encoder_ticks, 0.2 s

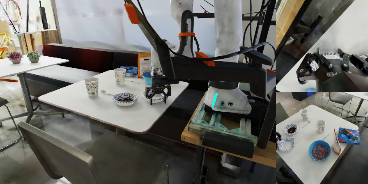R joints 3 11 8 -166 -35 176 93, 299 109 11, -1 -1 -100, 74 67 -2, 80. Camera -62 979 464, 46 -81 -38, -87 -49 0
2078,2172,2142,164,1652,4053,3103,80

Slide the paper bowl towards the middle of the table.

1958,2156,2193,158,1654,4052,2912,80
